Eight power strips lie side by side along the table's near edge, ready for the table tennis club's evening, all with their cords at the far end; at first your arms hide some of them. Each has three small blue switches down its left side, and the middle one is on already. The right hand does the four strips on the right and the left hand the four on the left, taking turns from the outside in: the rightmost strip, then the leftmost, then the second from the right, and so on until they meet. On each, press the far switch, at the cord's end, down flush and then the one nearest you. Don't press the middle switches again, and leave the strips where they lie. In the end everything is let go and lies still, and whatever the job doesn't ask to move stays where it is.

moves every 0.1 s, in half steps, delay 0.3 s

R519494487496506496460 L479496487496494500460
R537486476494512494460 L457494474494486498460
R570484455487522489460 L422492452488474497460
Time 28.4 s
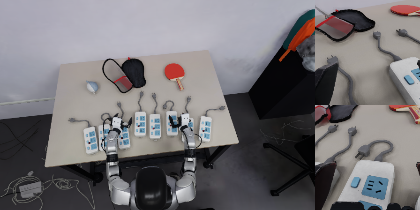C560 R527767384466527590594520529085e541759300 L448761381529520594595502470085e439759294

R589484442485530487460 L397492437486466497460
R603492433481534483460 L380494428484460497460
R605496431481536483475 L378498426484460497475
R609508431481536483495 L378504426484460497495
R609518429481536483500 L376508424482458497500
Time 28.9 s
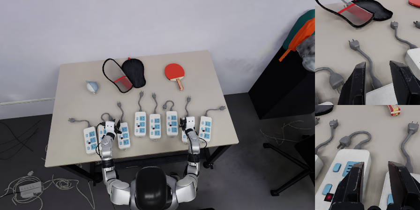C560 R539766377481536591598514514016e545760295 L434762372514527595599500485016e435761288

R589522442483530487500 L376514422482458497500
R570524455488522491500 L374520422482458497500
R541516476494514494500 L372526420482458497500
R523506489498508496500 L372528420482458497500
R512498497 L395530433484464497500
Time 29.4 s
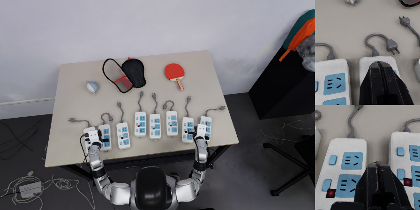C560 R559769364506548587600503491000e550761289 L411764358490538592599498512000e430760280

R510498498 L417530446488472499500
R508498498 L450520466492484500500
R508500498 L471508479496492502500
R508500498 L484498491
R504502498 L488500493
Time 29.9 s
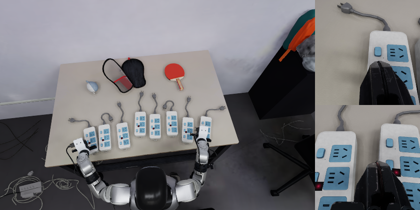C560 R562771361511550586599501487000e551762287 L389770344468549581593498538000e426758274

L490500492
L490498492
L494500494
L496500496
hold
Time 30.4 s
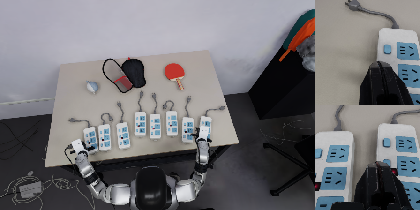C560 R563771361512550586599501486000e551762287 L386770342466550580592499540000e425758274

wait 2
R518502533496500500500
R537504566494500500500
R540520574490498502500
R533540558486498503500
R522550543484498503500
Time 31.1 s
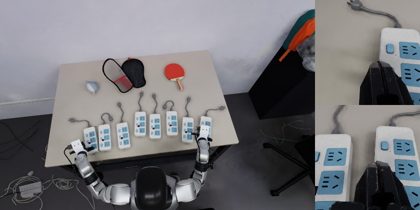C560 R564770362513550586599501485000e551761288 L386770342465550579592499540000e425758274

R518550537486500501500
R509552516490500500500
R502550498
R496532494
R494524494
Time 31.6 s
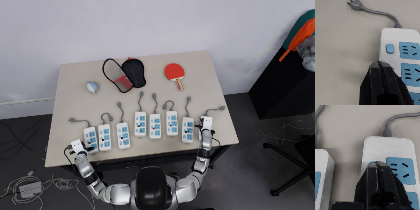C560 R572778375512558581599501485000e553752299 L386770342465550579592499540000e425758274

R494500496
R494476500494498502500
R489464479498498502500
R484452463510498502500
R477456431512498501500
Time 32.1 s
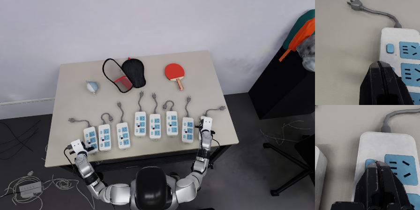C560 R572780375513557581599499485000e553754297 L386770342465550579592499540000e425758274

R468466413510498504500
R470482419504498502500
R473492437
R484514469496498502500
R489530487492498504500
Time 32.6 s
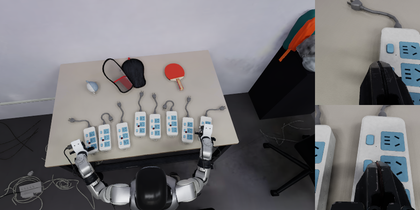C560 R570776362513556582599499485000e554759288 L386770342465550579592499540000e425758274

R494542494492498504500
R494548490
R494538490
R494526492
R496500496494500502500
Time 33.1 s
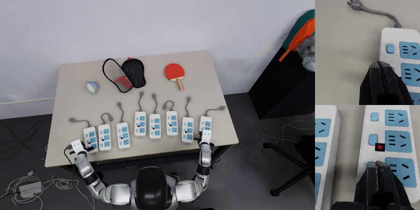C560 R568779355512558581599500485000e553762282 L386770342465550579592499540000e425758274

R496474498494500502500
R468458496500492502500
R444446497512482499500
R426454496512476501500
R426464494510476502500
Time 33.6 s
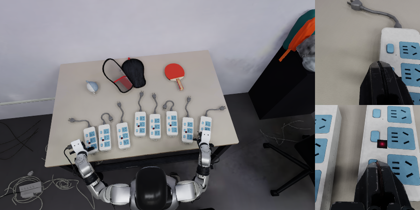C560 R567779355512558581599499486000e553763281 L386770342465550579592499540000e425758274

R448484495504484502500
R470494497502490502500
R488502499
R492504498
R492504498
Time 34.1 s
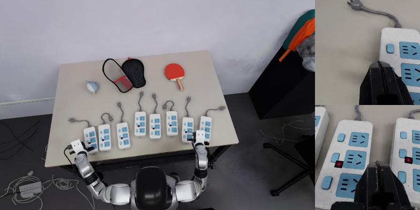C560 R556770355502551586600499498000e552763282 L386770342465550579592499540000e425758274

R492504498
R494504498
R496504500
hold
hold
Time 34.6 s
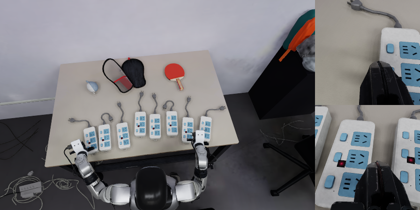C560 R555770354501551586600500499000e552763282 L386770342465550579592499540000e425758274

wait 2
R487494513498494500500 L501504526498500498500
R471488523498488500500 L505506552494500498500
R444492543498476500500 L507520564490500496500
R429502556496470500500 L507534558488500497500
R437512553498472498500 L502546546486500497500
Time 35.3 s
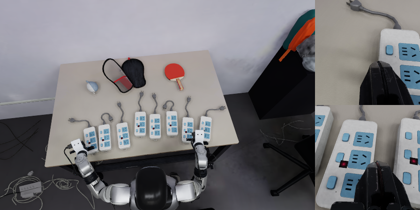C560 R554769356499551586600500501000e552763283 L386770344466550579592498540000e425757276

R452518540498478498500 L502548542488500497500
R477514521500488498500 L503552520490500498500
R493500512 L506550502
R502492506 L510534498
R504490506 L510526498
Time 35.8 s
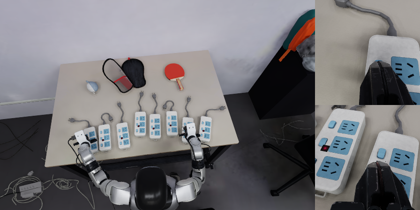C560 R540772365482553583598502520000e551760290 L386778355468558575591498541000e426754286

R504490506 L510502500496502498500
R506492506 L508476504
R504494504 L515464483500502498500
R502496502 L518452467508502504500
R502496502 L529460437512502503500
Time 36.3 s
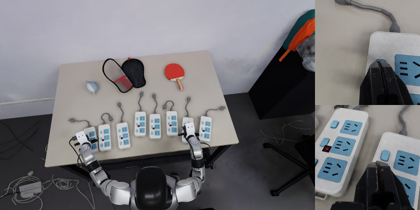C560 R540772365481553583598501522000e551760291 L386780355466557575591500541000e426755285

L536468418510502502500
L534484424508502500500
L527490443506502500500
L517512473500502496500
L512528491496502494500
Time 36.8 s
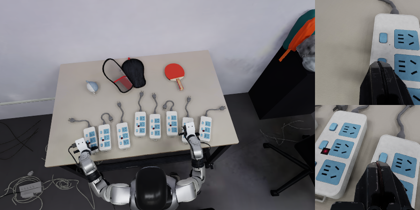C560 R540771366482552583598501521000e551760291 L389776343466557575591501541000e426759276

L510542498496502494500
L512550493
L508536494
L508528494
L508502496496500496500
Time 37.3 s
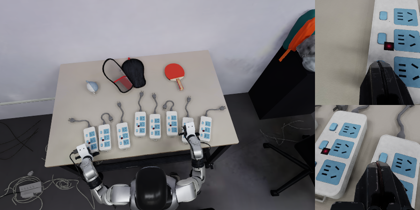C560 R540771366481552583598501521000e551760291 L392779335467557575591500541000e429762269

L506476500496500496500
L524460503500504498500
L538446508510510504500
L549456510512514503500
L547464510510516502500
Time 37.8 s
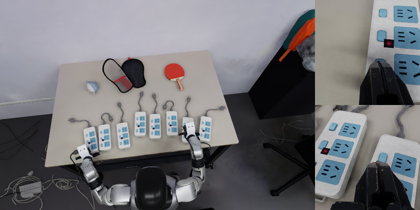C560 R540771366482552583598501521000e551760291 L393778335467557575592500540000e429762268

L530482507506510500500
L518494503502506498500
L508500502
L506502502
L504500502
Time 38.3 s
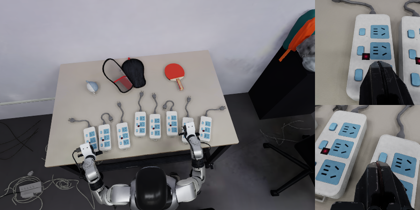C560 R540771366482552583598501521000e551759291 L399770337471551581594500533000e429762268

L504500502
L504500502
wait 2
R503512522496500498500 L511494517502504500500
R508526544492500498500 L518488533500510500500
R509542552488500497500 L531494561498518500500
R508552544486500497500 L538506576494524500500
R505554518490500496500 L535520570494522498500
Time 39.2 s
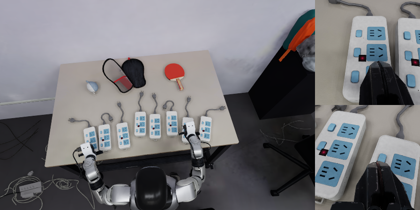C560 R541772368482553583598501521000e551759292 L401769339473551582595499531000e429762270

R504554498 L525528553494516500500
R498536492 L511522525496508502500
R496524494 L503510512
R494500496
R494474498496500500500
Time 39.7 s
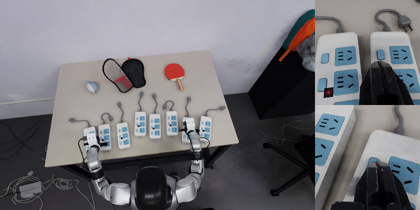C560 R543780374483558580598500520000e550756297 L408771352486552584598498517000e428759278

R491462476500500502500
R490450458510498504500
R484460427512498503500
R481472405508498502500
R480486413
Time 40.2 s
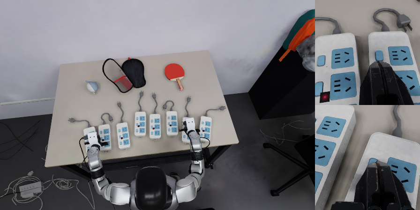C560 R543778373484559579598499520000e550756297 L408771353487552584599499516000e428759279

R481496431502498502500
R486516463496498500500
R489534483490498500500
R494546490492498500500
R497554484
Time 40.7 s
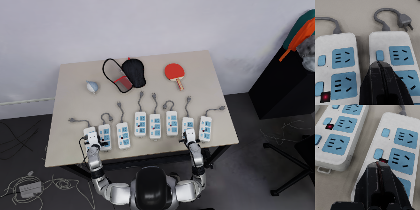C560 R541775355483555582598500520000e551763283 L408771353486553584599500517000e428759279

R497538486
R496524492
R496498494
R494472498496500500500
R469456485500492502500
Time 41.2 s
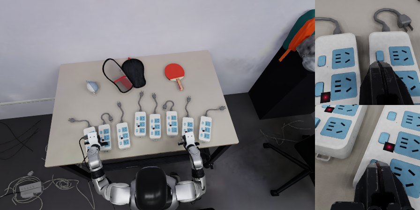C560 R540780354483556581598500521000e551764279 L408771353486552584599500516000e428759279

R447448475510484504500
R434460467510478504500
R434466467508478504500e500502492
R457484478504486504500e504500494
R473496485500490504500
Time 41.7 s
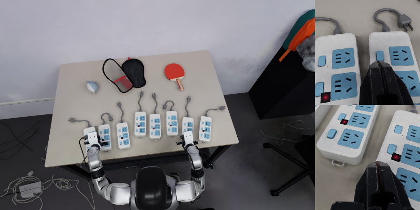C560 R535773352479554581597500526000e551764281 L408771353486552584599500517000e428759279

R492504492
R494504494
R496504496
R496504496
R496504496
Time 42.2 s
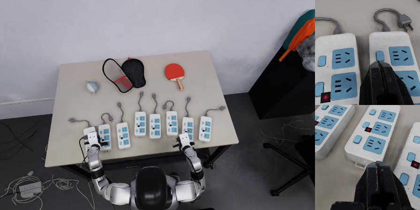C560 R529769349472551581594500533000e551764281 L408771353486552584599500517000e428759279

R496502496
R496500498
hold
hold
hold
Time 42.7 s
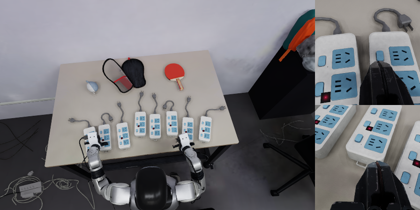C560 R529770349471551581594501533000e551764280 L408771353486552584599500517000e428759279

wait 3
R493496516 L503512520496500498500
R487492531 L504522542494500498500
R477496555498504500500 L502540548488498499500
R473502567496506498500 L502552542486498499500
R470508578494506498500 L503560516488500499500
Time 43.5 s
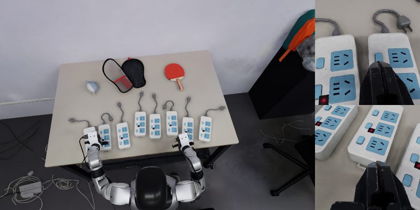C560 R527769350470550581594501534000e550764282 L409771355487553584599499516000e428759280

R472514581494506496500 L504560498492500500500
R470518584496506496500 L506540490
R470520584498506496500e474470551 L506524494
R477520567498506496500 L504500496
R484520551 L504474500496500498500
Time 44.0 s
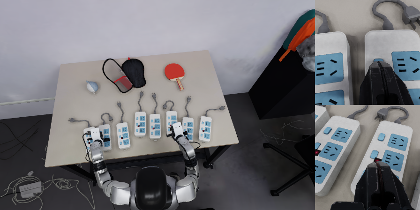C560 R519768365471551581594502533000e544760296 L408780361486557581599500517000e430758285

R493512528 L507462480500500498500
R499502516 L510452459510500500500
R498494508 L516466425510500500500
R498492506 L519474405508500500500
R498490506 L522490415
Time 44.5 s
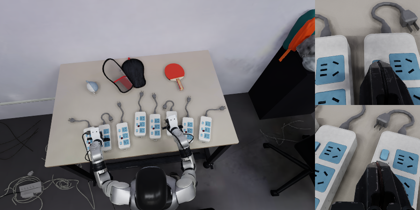C560 R515772376474554580595501530000e540756303 L409777359486557581599500517000e429758284

R500490506 L517498433502500498500
R500494504 L510518465496500498500
R500496502 L505534484490500496500
L506546490492500496500
L505554484494500498500
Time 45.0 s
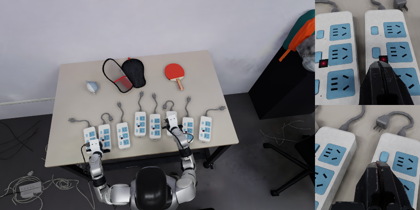C560 R515772377474553581595500530000e540756303 L412774342486555582599500517000e430763270

L503540486
L502526492
L502498494
L502472496496498496500
L520458495502504496500
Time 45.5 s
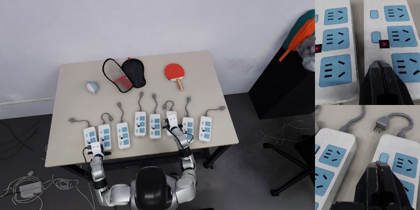C560 R515771377474553581595500530000e540756303 L412780341486556582599500516000e432764267

L536450494510510500500
L544462492510512500500
L546470492508512500500
L528486493504508500500
L514498493
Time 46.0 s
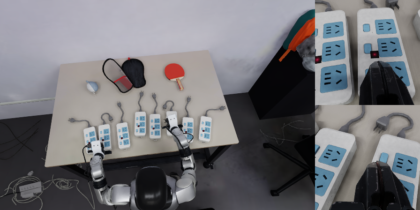C560 R515771377474553581595500530000e540756303 L416772341489553584599500513000e431763268

L504506494
L502506496
L502504496
L502506496
L502504498
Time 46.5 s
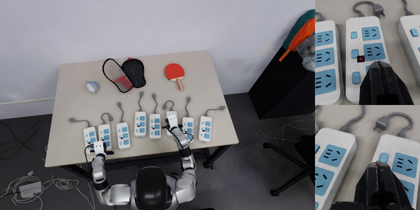C560 R515771377474553581595500530000e540756303 L420769341493551586600500508000e431764268

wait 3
R503512522498500500500 L511496512500504498500
R508524544494500498500 L523490523498508498500
R511542552490500496500 L542494540498516500500
R512554543486502495500 L550502550494520500500
R513560517490502494500 L557512557494524502500
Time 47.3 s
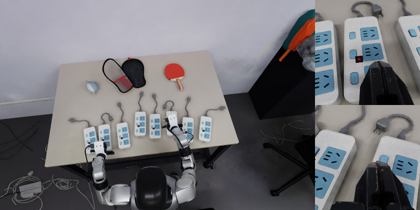C560 R515771379474553581595501530000e539755304 L421769342495550586600499507000e431764269

R508560498494500496500 L559514563496524502500
R506542490 L546522550496520502500
R502526492 L534522538498514502500
R502498496 L519516519498508502500
R500474500 L507504512
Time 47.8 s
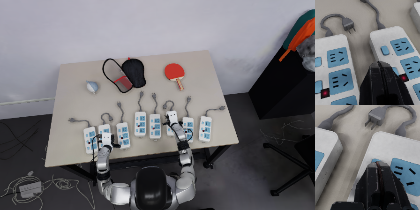C560 R517780385475557578595501530000e537751308 L433769353508551585600499491000e431762279

R499462478500500500500 L502498506
R500454460510500504500 L500496504
R498466424510500506500 L500496504
R497474402506500504500 L500496504
R496488410502498502500 L500496502
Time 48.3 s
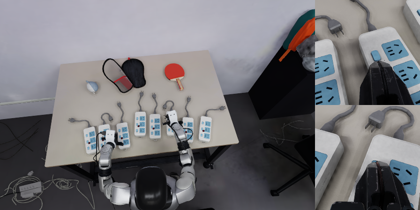C560 R517778385476558578595499530000e537751309 L436772356512553584599499486000e432762281

R495500428500498500500 L500498502
R496522460494498498500 L500500500
R495538478490500498500
R499548488490500498500
R501558484492500498500
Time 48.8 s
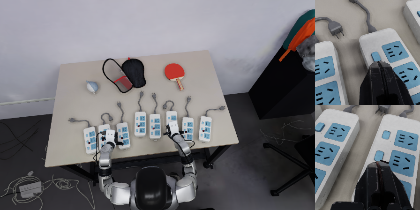C560 R517774367475555580595500530000e541761296 L436771357512552584599500486000e432762281

R503544486
R504528490
R502500494
R502474498496500498500
R477460483502492500500
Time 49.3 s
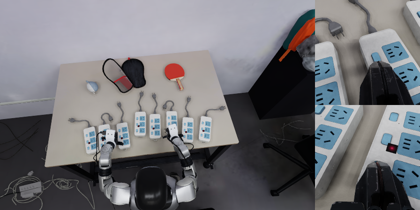C560 R516780365475556579595501530000e542763293 L436771357512552585599500486000e432762281

R453452470508482506500
R440462461508478506500
R442472461506478504500
R463488472502486502500
R481502483498492500500
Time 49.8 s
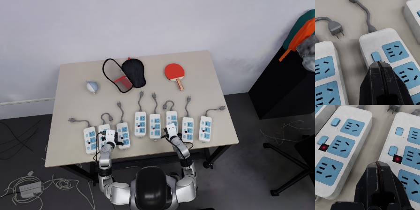C560 R512773363470553579594500535000e540762295 L436771356512552584599500486000e432762281

R494510490
R496512492
R496510494
R496510494
R498510494
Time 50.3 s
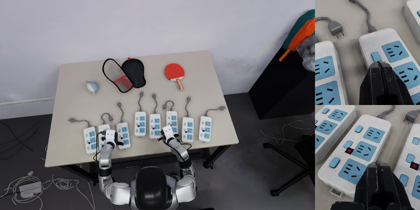C560 R506769359464550579591500542000e539763295 L436771356512552584599500486000e432762281

R500508496
hold
hold
hold
R488496509500496500500 L503512520496500500500
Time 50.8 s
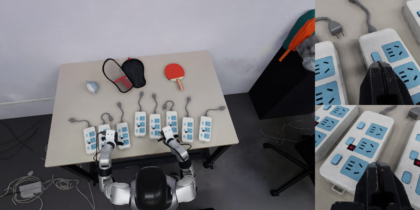C560 R506770359463552577590500543000e539763295 L436771356512552584599500486000e432762282

R479490517500492500500 L508526540492500500500
R458490532500484500500 L508542546488500501500
R446492543500478500500 L508550540486500503500
R440504549498476498500 L503552518490500502500
R442510551498476496500 L500550500
R454516540500480496500 L498534494
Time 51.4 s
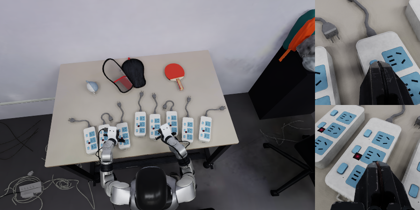C560 R501769362458551575587501549000e538760298 L438775362512556582599499486000e433761286

R467518532500486498500 L500524494
R483510519502492500500 L502500496
R493498512 L502474498494498498500
R498490506 L507462476498498498500
R500488506 L508450460508500496500
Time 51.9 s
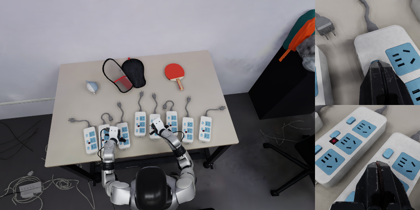C560 R490772370448554566579501561000e536754306 L438780364512555583599500486000e434762285

R500488506 L512462427510500498500
R500488506 L520474407508500498500
R500490506 L518488413504500500500
R500492504 L515496433500500502500
R500494502 L508516466494500502500
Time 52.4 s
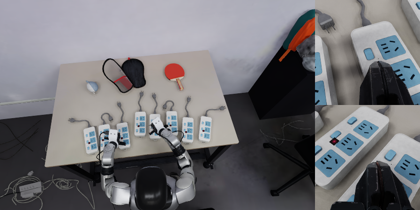C560 R489772370447553566578501562000e535754306 L439775355512556582599499486000e434763281

R502498502 L505532484490500500500
L502544490492500500500
L499550486
L500536490
L500524494
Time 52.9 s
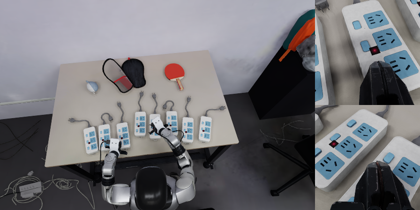C560 R489772371447553566578501562000e535754306 L442776344512556582599499486000e435766272

L502498496
L500474498494500498500
L518458491500506498500
L531448484510510498500
L539460480510514498500
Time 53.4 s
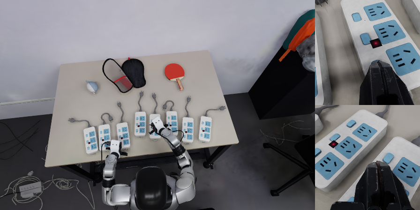C560 R489771371447552566578501562000e535754306 L442780344511556582599500486000e436767268

L541466482508514498500e494498496
L525482489504510498500
L516496491
L504502496
hold
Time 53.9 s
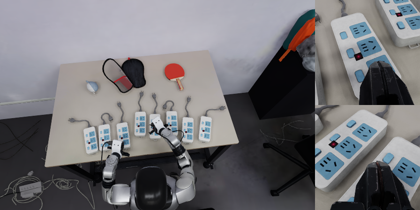C560 R489771371447552566578501562000e535754306 L448770341518551584598500479000e436766271

hold
hold
hold
R497512524496500498500 L505498518
R498524548494500494500 L510494538498502500500
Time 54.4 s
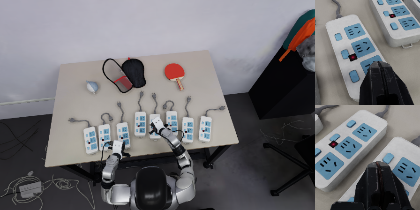C560 R489771371447552566578501562000e535753307 L449770341520551584597499477000e435766271

R497542556490500490500 L519498569496508500500
R496556546488500491500 L524506587494510500500
R503562520492500492500 L525510599496510502500
R510562500496502496500 L529514603496510500500
R508540492 L527518603496510502500
